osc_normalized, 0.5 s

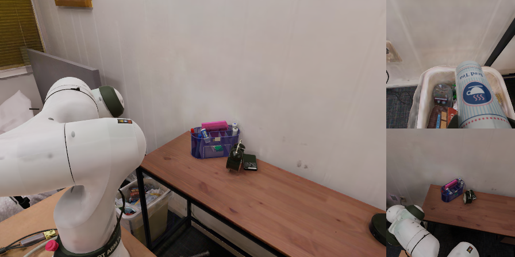R 481 485 -231, 49 -7 -87, -13 -99 0, 54. Camera -136 -374 616, 69 54 -48, 62 -79 0

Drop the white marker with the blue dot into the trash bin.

[-0.002, 0.002, 0.001, -0.002, 0.007, -0.004, -0.55]
